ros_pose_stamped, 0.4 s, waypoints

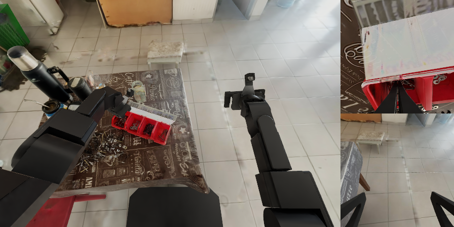R 612 -267 188, 83 -8 -55, -2 -99 13, 99. L 586 262 43, 0 1 -100, -53 -85 0, 1. Base. Camera 219 25 704, 50 0 -87, 0 -100 0
right_pose: {position: {x: 0.6120, y: -0.2669, z: 0.1884}, orientation: {x: 0.880, y: 0.023, z: 0.470, w: 0.061}}
right_gripper: {position: 0.0989}
left_pose: {position: {x: 0.5860, y: 0.2623, z: 0.0433}, orientation: {x: -0.962, y: 0.275, z: 0.001, w: 0.003}}
left_gripper: {position: 0.0014}
base: {forward: 0.0000, left: 0.0000, turn_left: 0.000}

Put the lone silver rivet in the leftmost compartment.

left_pose: {position: {x: 0.5861, y: 0.2623, z: 0.0426}, orientation: {x: -0.962, y: 0.275, z: 0.003, w: 0.003}}
left_gripper: {position: 0.0164}
